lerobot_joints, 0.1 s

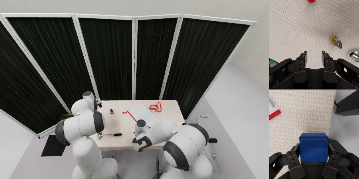R joints 26 4 12 -158 -3 162 74, 305 -4 61, 1 0 -100, -98 -21 -1, 58. L joints 13 11 9 -131 -3 143 32, 497 455 137, 3 1 -100, -80 -60 -3, 34. Camera -106 30 1158, 70 3 -71, 7 -100 2
{"right_j1.pos": 26.4, "right_j2.pos": 3.6, "right_j3.pos": 11.8, "right_j4.pos": -158.1, "right_j5.pos": -3.0, "right_j6.pos": 162.2, "right_j7.pos": 73.9, "right_grip.pos": 68, "left_j1.pos": 12.8, "left_j2.pos": 10.5, "left_j3.pos": 9.4, "left_j4.pos": -131.0, "left_j5.pos": -2.7, "left_j6.pos": 142.9, "left_j7.pos": 32.4, "left_grip.pos": 40}

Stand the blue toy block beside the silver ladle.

{"right_j1.pos": 26.4, "right_j2.pos": 0.0, "right_j3.pos": 12.5, "right_j4.pos": -158.9, "right_j5.pos": -0.1, "right_j6.pos": 158.9, "right_j7.pos": 71.4, "right_grip.pos": 21, "left_j1.pos": 13.5, "left_j2.pos": 11.9, "left_j3.pos": 9.4, "left_j4.pos": -128.0, "left_j5.pos": -3.1, "left_j6.pos": 139.6, "left_j7.pos": 35.2, "left_grip.pos": 40}
